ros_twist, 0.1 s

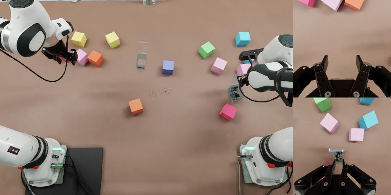R 315 -462 123, -1 -1 -100, 17 -99 1, 29. L 380 391 241, 0 0 -100, -12 -99 0, 63. Camera -95 17 1036, 35 1 -94, 0 -100 -1

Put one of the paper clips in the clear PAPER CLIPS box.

right_twist: {linear: {x: 0.001, y: -0.005, z: -0.004}, angular: {x: -0.01, y: 0.02, z: -0.01}}
right_gripper: {position: 0.028}
left_twist: {linear: {x: 0.000, y: 0.000, z: 0.000}, angular: {x: 0.00, y: 0.00, z: 0.00}}
left_gripper: {position: 0.062}
